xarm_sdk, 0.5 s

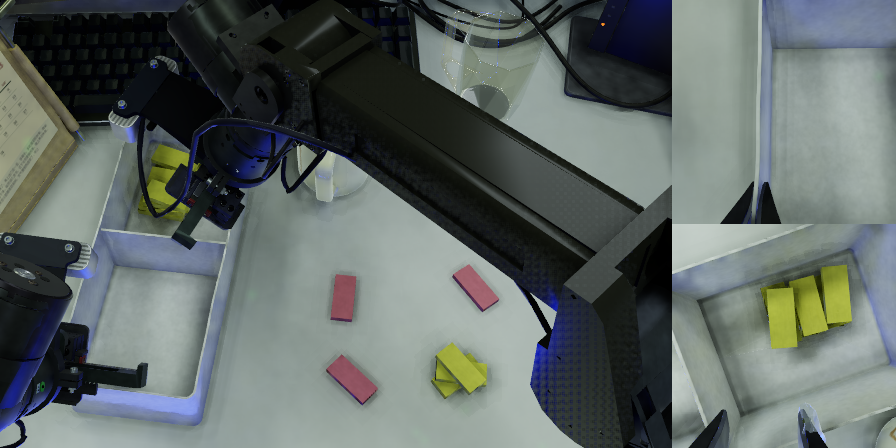R 394 77 100, 20 37 -91, 90 -44 2, 34. L 260 189 60, 56 -8 -83, -14 -99 0, 2. Camera -5 -5 711, 51 -4 -86, -1 -100 4
right.set_servo_cartesian([394.2, 76.6, 100.0, 179.0, -24.8, 64.4])
right.set_gripper_position(322)
left.set_servo_cartesian([260.3, 188.6, 59.7, 179.8, -34.3, -7.7])
left.set_gripper_position(20)

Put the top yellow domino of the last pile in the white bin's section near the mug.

right.set_servo_cartesian([367.5, 25.5, 104.2, 179.2, -22.8, 58.2])
right.set_gripper_position(332)
left.set_servo_cartesian([260.2, 188.7, 59.7, 179.9, -34.3, -7.9])
left.set_gripper_position(3)
